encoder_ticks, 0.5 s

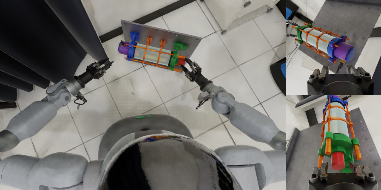R joints -63 23 -13 104 -22 -1 20, 469 -217 321, 83 49 -27, 37 -12 92, 54. L joints 38 -19 34 -96 92 16 -29, 474 170 375, 62 -77 -16, 62 60 -50, 43. Camera 123 19 1268, 18 -1 -98, -6 -100 0
1327,2314,1895,3228,1794,2038,2278,54,2485,1832,2439,959,3096,2234,1717,43

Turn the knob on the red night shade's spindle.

1327,2314,1895,3226,1796,2040,2277,15,2485,1832,2439,959,3096,2234,1717,43
